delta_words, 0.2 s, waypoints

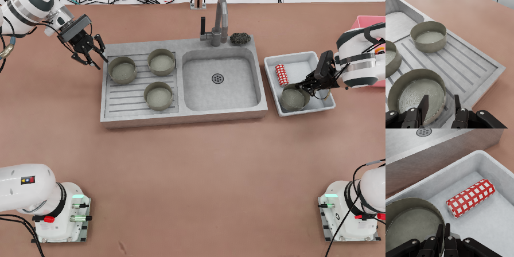R 446 974 574, -55 80 26, 43 0 90, 7. L -368 866 614, 55 71 -44, -63 0 -78, 41. Camera 1037, -1 93 36, 100 1 0

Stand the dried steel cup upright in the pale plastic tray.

R right 3 down 22 away 6 cw 1 tipright 1 close 7 L up 1 tipaway 0
